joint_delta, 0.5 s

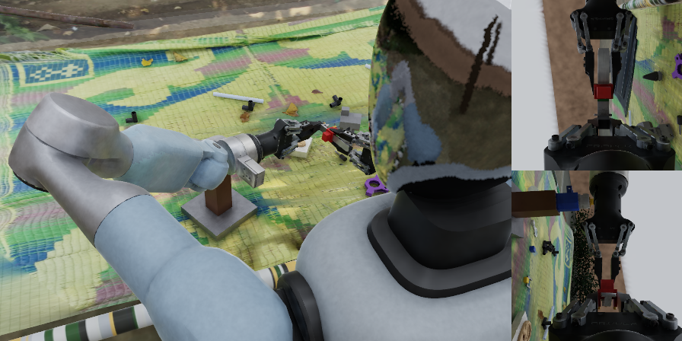R joints 54 26 -131 118 0 -12 57, 514 -168 229, 83 55 5, 0 -8 100, 26. L joints -44 -64 105 -88 1 -14 -36, 555 -144 232, 28 -95 -10, 2 11 -99, 16. Camera -243 272 883, 71 -24 -66, -32 -95 0

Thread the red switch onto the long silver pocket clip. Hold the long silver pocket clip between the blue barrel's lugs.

R492504514492501505495516 L500500500500500500500484
